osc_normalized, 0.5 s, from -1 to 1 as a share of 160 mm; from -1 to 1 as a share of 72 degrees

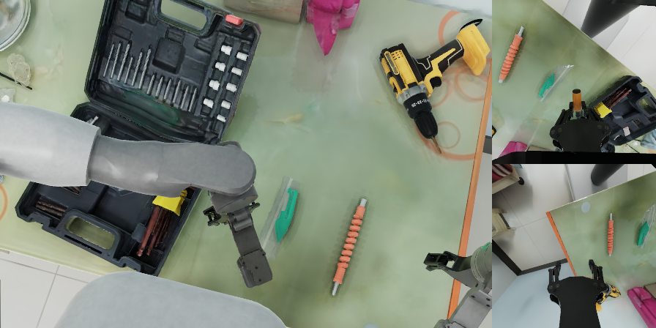R 278 -321 149, 0 0 -100, 27 96 0, 71. L 290 45 99, -1 0 -100, -59 81 0, 20. Camera 112 -27 1075, 27 7 -96, 26 -96 0

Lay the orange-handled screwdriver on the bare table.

[0.000, 0.000, 0.000, 0.000, 0.000, 0.000, -1.00, -0.081, -0.795, -0.056, -0.004, 0.003, -0.434, 1.00]
